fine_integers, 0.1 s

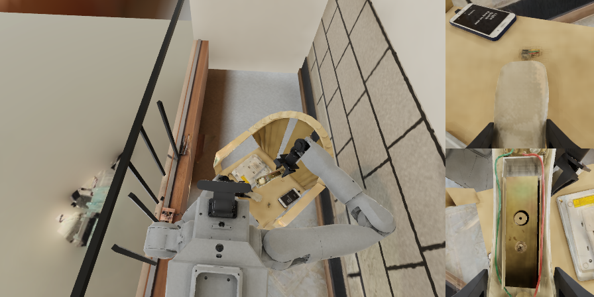R 427 -296 370, -31 36 -88, 86 49 -11, 50. L 384 -158 118, -16 -84 -52, -93 30 -20, 40. Camera -141 -17 1523, 52 3 -86, 7 -100 0
42702,-29641,37004,-13654,-22872,-2079,5015,38420,-15809,11830,12348,-19088,9263,3982

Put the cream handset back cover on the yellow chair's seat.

42702,-29640,36988,-13654,-22850,-2075,3764,38691,-15082,11097,11635,-20038,8366,3269
